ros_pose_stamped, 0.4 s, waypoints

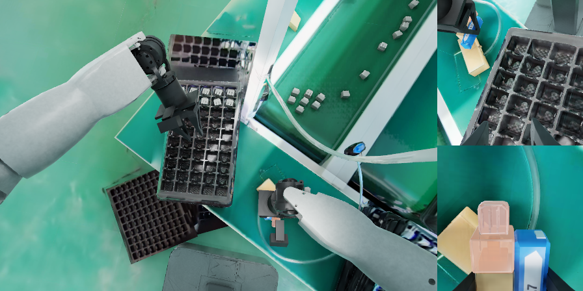R 429 -79 86, -11 -2 -99, -13 99 0, 42. L 562 164 245, -54 -52 -66, -42 85 -32, 30. Camera 404 68 918, 20 5 -98, 19 -98 -1
right_pose: {position: {x: 0.4286, y: -0.0791, z: 0.0863}, orientation: {x: 0.066, y: -0.996, z: 0.005, w: 0.057}}
right_gripper: {position: 0.0416}
left_pose: {position: {x: 0.5620, y: 0.1640, z: 0.2445}, orientation: {x: 0.148, y: -0.900, z: 0.231, w: 0.339}}
left_gripper: {position: 0.0304}

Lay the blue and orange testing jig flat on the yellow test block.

right_pose: {position: {x: 0.4554, y: -0.1011, z: 0.0687}, orientation: {x: 0.017, y: -0.998, z: 0.002, w: 0.058}}
right_gripper: {position: 0.0307}
left_pose: {position: {x: 0.5620, y: 0.1641, z: 0.2445}, orientation: {x: 0.147, y: -0.900, z: 0.230, w: 0.339}}
left_gripper: {position: 0.0314}
